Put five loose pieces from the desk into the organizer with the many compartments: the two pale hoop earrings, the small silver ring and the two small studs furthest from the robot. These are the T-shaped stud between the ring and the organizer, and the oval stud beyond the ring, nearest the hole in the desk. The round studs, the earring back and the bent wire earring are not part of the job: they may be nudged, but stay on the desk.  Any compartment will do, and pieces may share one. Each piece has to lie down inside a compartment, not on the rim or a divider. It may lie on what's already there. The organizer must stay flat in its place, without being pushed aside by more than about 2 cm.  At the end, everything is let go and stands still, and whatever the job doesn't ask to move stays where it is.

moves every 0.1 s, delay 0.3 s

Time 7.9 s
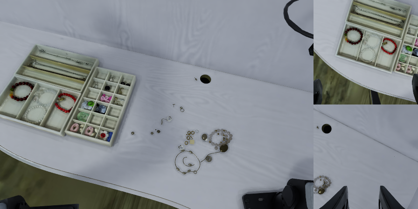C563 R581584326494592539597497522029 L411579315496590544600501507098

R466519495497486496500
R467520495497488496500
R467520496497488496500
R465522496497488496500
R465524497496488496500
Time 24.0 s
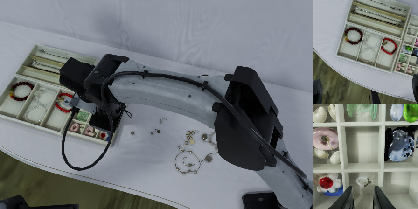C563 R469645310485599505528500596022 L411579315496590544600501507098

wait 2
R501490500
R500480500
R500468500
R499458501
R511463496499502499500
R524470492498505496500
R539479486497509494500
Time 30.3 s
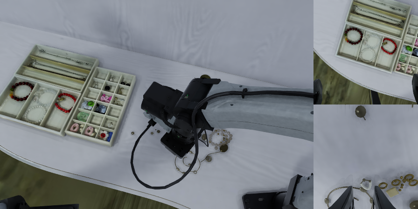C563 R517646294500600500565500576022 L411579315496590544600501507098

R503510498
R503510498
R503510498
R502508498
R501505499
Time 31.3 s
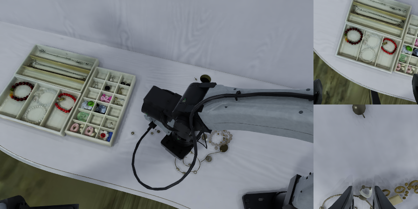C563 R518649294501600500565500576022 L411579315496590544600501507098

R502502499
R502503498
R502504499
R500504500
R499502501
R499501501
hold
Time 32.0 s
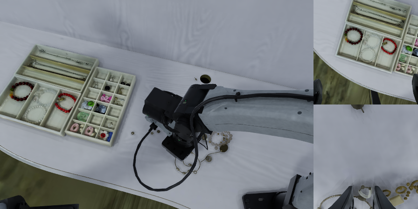C563 R519650294501600499565500576022 L411579315496590544600501507098

hold
hold
R500501500
R500502500
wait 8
R501501500500500500495
R502501501500500500495
R502501501500500500494
R502501501500500500494
R502501500500500500494
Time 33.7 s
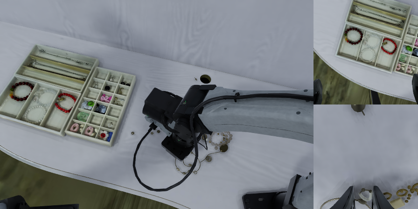C563 R518651294501600500565500576019 L411579315496590544600501507098

R501501499500500500495
R501501499500500500495
R501501499500500500495
R501501499500500500495
R501501499500500500507
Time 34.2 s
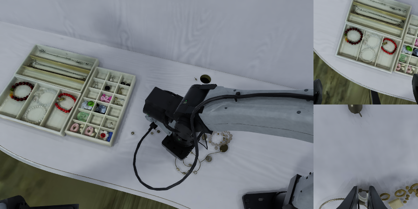C563 R518651294500600500565500576012 L411579315496590544600501507098

R501501499
R502501499
R500499500
R499497502
R499491502
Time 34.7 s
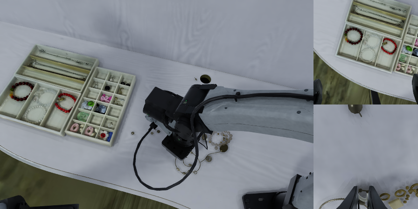C563 R518651294500600500565500576012 L411579315496590544600501507098

R499485502
R495474504500497501500
R490462505501493502500
R477454507502490504500
R470451508503488505500
R464460508502487505500
R462473506501487503500
R465485502500488500500
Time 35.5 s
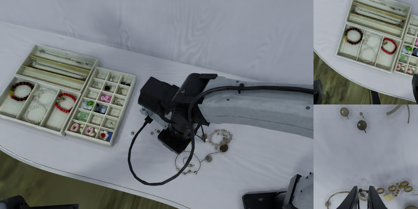C563 R514642297498600501561500579012 L411579315496590544600501507098

R464490502500489500500
R461488504500489502500
R461488505501490503500
R459488505501489503500
R459489504501489503500
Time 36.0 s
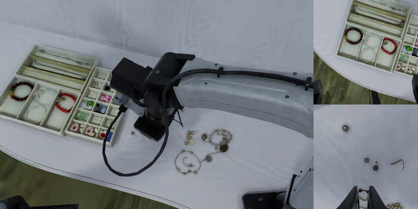C563 R498635303493600504551500586012 L411579315496590544600501507098

R460489503501489503500
R460491503501488503500
R462492502500488503500
R468493500500489503500
R474498497499491502500
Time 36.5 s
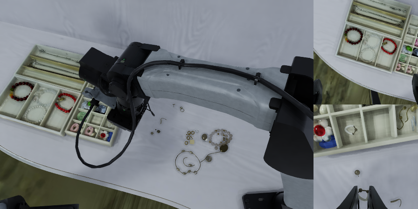C563 R482634309488599506541499591012 L411579315496590544600501507098

R480500495499492502500
R480500495499492502500
R485498493499494502500
R488499493499495502500
R491499492499496502500
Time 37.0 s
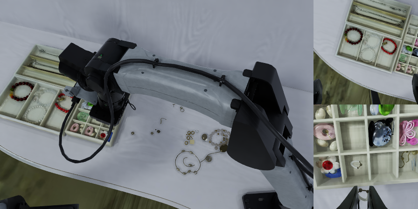C563 R471636312485599507532499595012 L411579315496590544600501507098

R491501492499497502500
R492501493499497502500
R493504492
R493505492
R493504492
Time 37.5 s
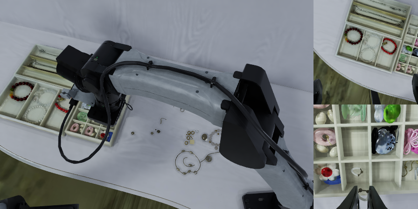C563 R469638313485599506529499596012 L411579315496590544600501507098

R493502492
R493502492
R493501492
R493498492
R492496492
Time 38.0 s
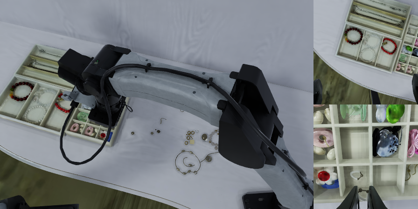C563 R469641312485599506529499596012 L411579315496590544600501507098

R493496492
R493496492
R493496492
R494496493
R495496496
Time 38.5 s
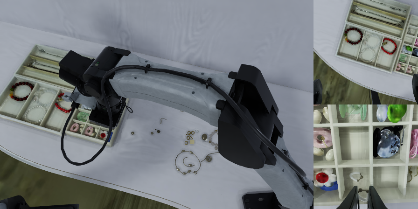C563 R469642312485599506529499596012 L411579315496590544600501507098

R497496499
R498497501
R499498502
hold
hold
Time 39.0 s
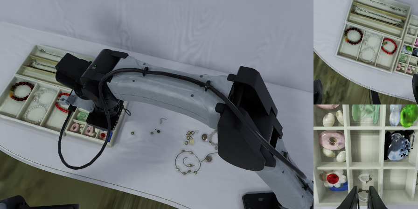C563 R468641310483599504527500596012 L411579315496590544600501507098

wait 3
R502503500
R502506500
R502509500
R503511500
R502509500
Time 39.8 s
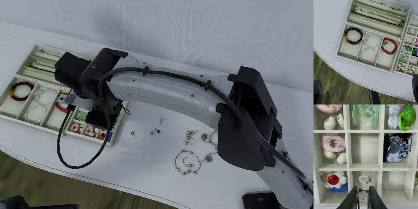C563 R467641310483598505527500596012 L411579315496590544600501507098

R502509500
R502509500
R502509500
R502508500
R502506500500501499514
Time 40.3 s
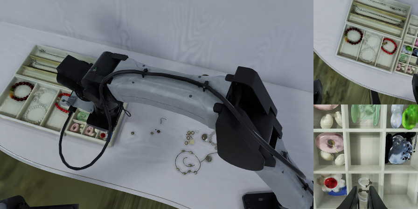C563 R467643310483598505527500596012 L411579315496590544600501507098

R503506500500501499505
R503506499
R503505499
R503505499
R502504500
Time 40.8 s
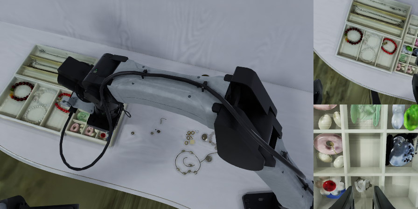C563 R467644310482598505527500596020 L411579315496590544600501507098

R501502500
hold
hold
hold
hold
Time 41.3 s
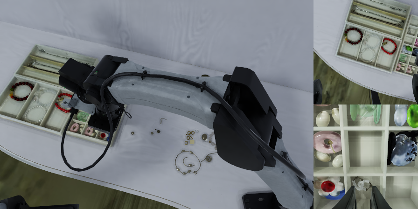C563 R468645310483598505527500596017 L411579315496590544600501507098

hold
R500490500
R500480500
R500467500
R499458500
R512463502499500498508
R525471503498500496508
R541482505497499493505
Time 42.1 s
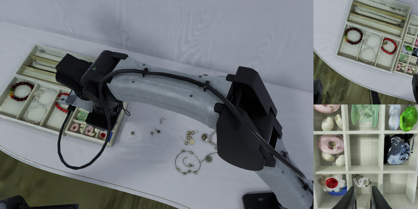C563 R466640311482598505527500596017 L411579315496590544600501507098

R549481509498499494500
R542476511
R539476512501498500500
R537480511502497500500
R538486510501497500500
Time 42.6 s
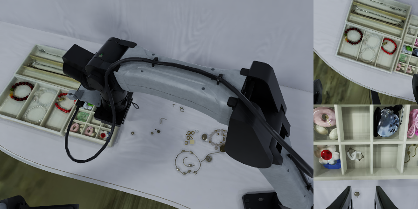C563 R476637312490599502528501596025 L411579315496590544600501507098

R539489514502498500500
R539489516502498501500
R537489516503497501500
R537489516503497501500
R538491516503496501500
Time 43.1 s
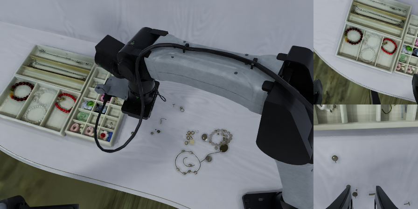C563 R493637315495600499529502596025 L411579315496590544600501507098

R536491514502496501500
R533494514502496500500
R528495512503496500500
R525496510503496500500
R517493507503497501500
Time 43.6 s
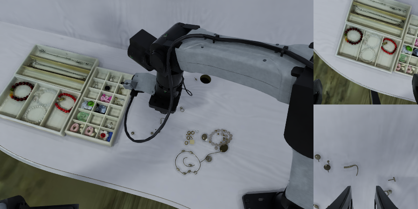C563 R509639319499600498530503595025 L411579315496590544600501507098

R513492508503497501500
R510492507503498502500
R511494506503498501500
R511494506502498501500
R508492506503498502500
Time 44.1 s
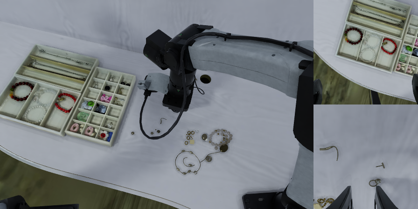C563 R517643322502600497528502596025 L411579315496590544600501507098

R507492506503498502500
R507494504502498502500
R506494505502498502500
R504492505503499503500
R503491504503499503500
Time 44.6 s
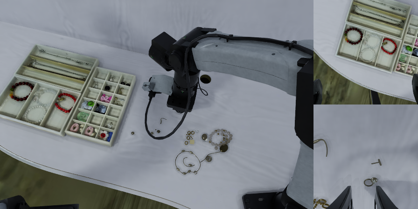C563 R520645322503600497528502596025 L411579315496590544600501507098

R502489503502499502500
R502487504502499502500
R502486504502499502500
R501486504502499502500
R501487503502499502500
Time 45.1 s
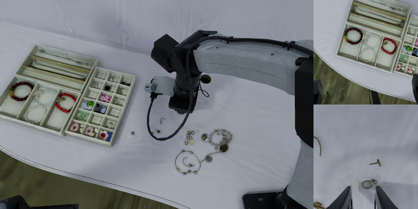C563 R521647322503600497528502596025 L411579315496590544600501507098

R501490502
R501494500
R501498500
hold
hold
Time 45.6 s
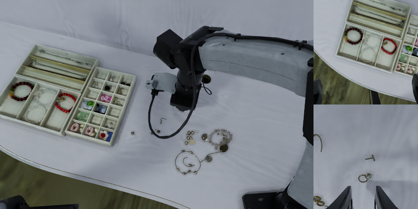C563 R521644324501600500527500596025 L411579315496590544600501507098

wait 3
R500506500
R500511501
R500511501
R500515501
R500518499
R501519498
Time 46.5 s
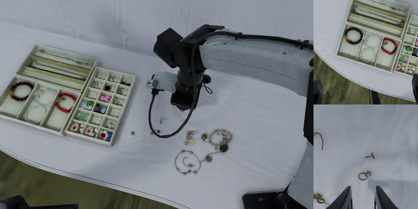C563 R521643324501600500527500596025 L411579315496590544600501507098

R501520498
R501522498
R501521498
R502521498
R502520498
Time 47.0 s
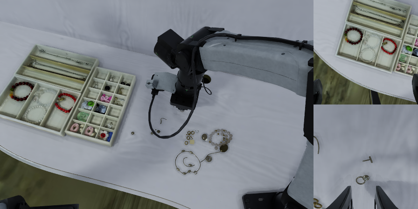C563 R521645324500600501527499596025 L411579315496590544600501507098

R502518498
R502517497
R502515497
R502515497
R502515496
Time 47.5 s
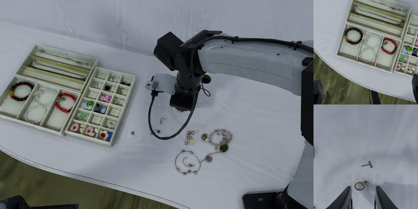C563 R521647325499600501527499596025 L411579315496590544600501507098

R502515496
R502513497
R501507498
R499502500
hold
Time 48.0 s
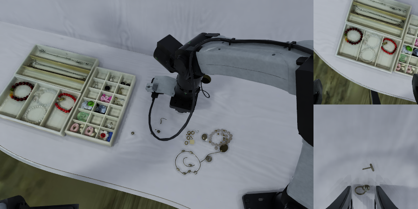C563 R521650324501600500527500596025 L411579315496590544600501507098

hold
R499501500501500500495
R499501500501500500495
R499501500500500500494
R500501499500500501494
R500501499500500500494
R500501498500500500494
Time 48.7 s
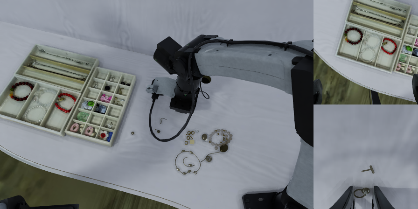C563 R522650324501600500527500596020 L411579315496590544600501507098

R500501498500500500494
R500501499500500500495
R500501499500500500495
R500501499500500500507
hold
